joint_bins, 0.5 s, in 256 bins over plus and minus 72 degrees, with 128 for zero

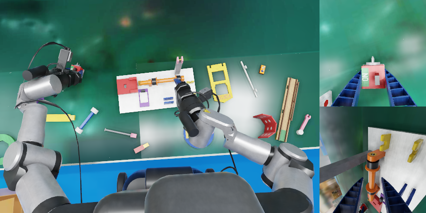R joints -25 -33 55 -104 7 53 66, 422 -57 77, 69 21 -70, -70 -7 -71, 38. L joints -39 44 -30 -44 71 41 120, 522 370 32, 48 -15 -87, -29 -96 1, 42. Camera 184 21 1071, 15 -1 -99, -6 -100 0

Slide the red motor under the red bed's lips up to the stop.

128 128 128 128 128 128 128 96 154 142 125 70 82 121 72 0
